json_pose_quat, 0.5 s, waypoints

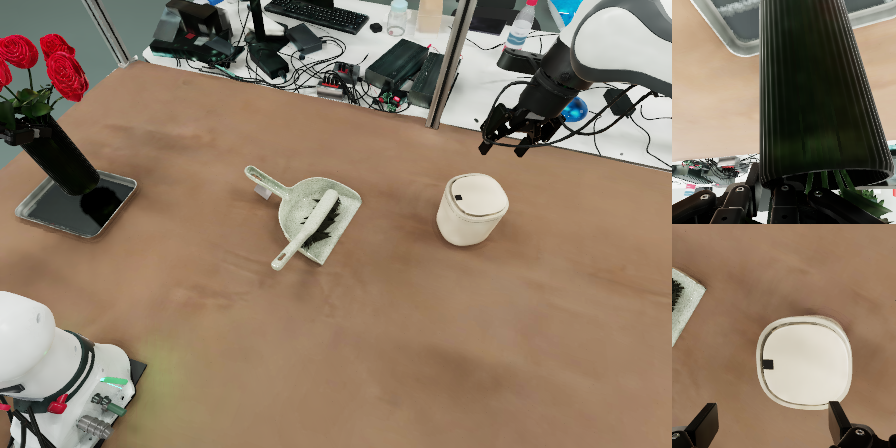R 624 -134 266, -13 22 -97, 47 -84 -26, 84. L 409 844 235, 72 -25 -65, 30 95 -3, 10. Camera 21 10 798, 53 18 -83, 32 -95 0
{"right": {"position": [0.624, -0.134, 0.266], "rotation": [0.125, -0.959, -0.250, 0.034], "gripper": 0.084}, "left": {"position": [0.409, 0.844, 0.235], "rotation": [0.413, 0.131, 0.898, -0.080], "gripper": 0.010}}

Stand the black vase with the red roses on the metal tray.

{"right": {"position": [0.624, -0.134, 0.267], "rotation": [0.124, -0.960, -0.250, 0.034]}, "left": {"position": [0.377, 0.839, 0.249], "rotation": [0.439, 0.144, 0.884, -0.073], "gripper": 0.000}}
